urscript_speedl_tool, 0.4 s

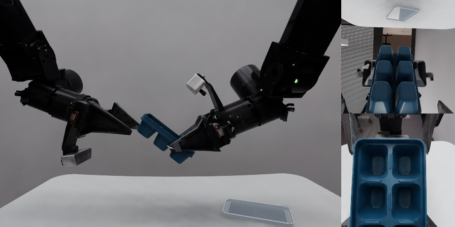R 13 71 398, -92 38 5, 6 2 100, 64. L -75 41 402, 93 35 -4, 3 2 100, 87. Camera 204, 0 4 100, 100 1 0

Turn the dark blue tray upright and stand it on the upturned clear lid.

speedl(in_tool([-0.077, 0.005, -0.082, -0.14, -0.34, 0.10]), a=5) # right
rq_move(115) # right
speedl(in_tool([-0.028, -0.002, -0.075, 0.01, 0.00, 0.00]), a=5) # left
rq_move(1) # left
